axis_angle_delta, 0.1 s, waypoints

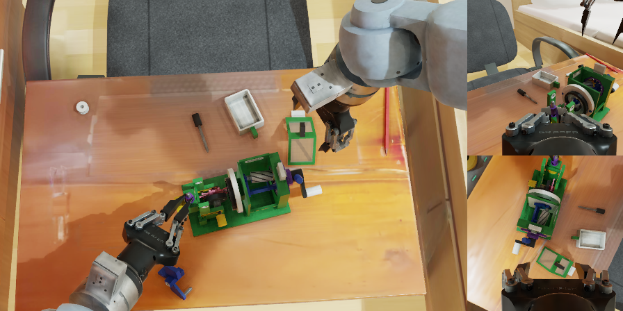R 445 -135 156, 2 17 -99, 88 46 9, 72. L 357 59 100, 72 -48 -49, -55 -83 0, 10. Camera 102 -2 1099, 31 -2 -95, -5 -100 0

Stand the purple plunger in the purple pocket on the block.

right position: -0.1 0.0 0.0; rotation: 0.12 -0.56 -0.82 0.8; gripper: 7.2
left position: 0.0 0.0 -0.4; rotation: -0.19 -0.06 0.98 0.5; gripper: 0.0
